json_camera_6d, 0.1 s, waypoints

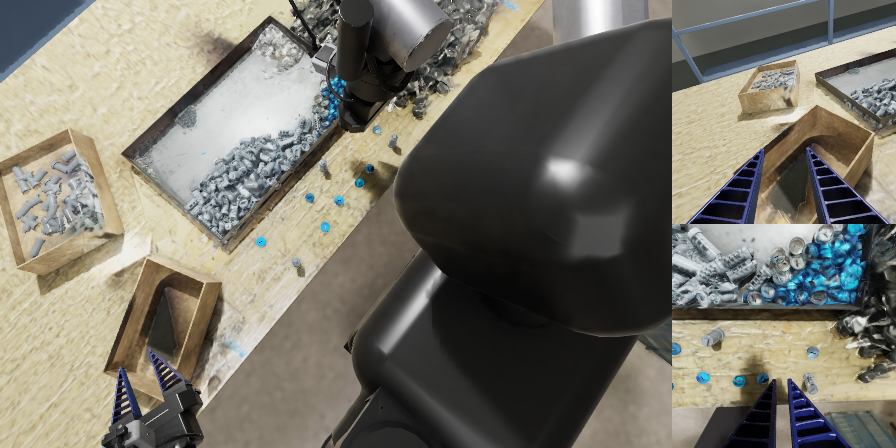R 53 -184 665, -9 15 99, 63 -76 17, 13. L -295 208 533, -55 -73 39, 83 -48 27, 43. Camera 699, 0 -22 -98
{"right": {"position": [0.053, -0.184, 0.665], "rotation": [-0.775, -0.631, 0.026, 0.626, -0.762, 0.166], "gripper": 0.013}, "left": {"position": [-0.295, 0.208, 0.533], "rotation": [0.009, -0.478, -0.879, 0.834, -0.482, 0.270], "gripper": 0.043}}

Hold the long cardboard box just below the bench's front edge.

{"right": {"position": [0.053, -0.184, 0.666], "rotation": [-0.779, -0.626, 0.032, 0.621, -0.764, 0.177], "gripper": 0.013}, "left": {"position": [-0.279, 0.217, 0.541], "rotation": [0.045, -0.594, -0.803, 0.985, -0.107, 0.135], "gripper": 0.042}}
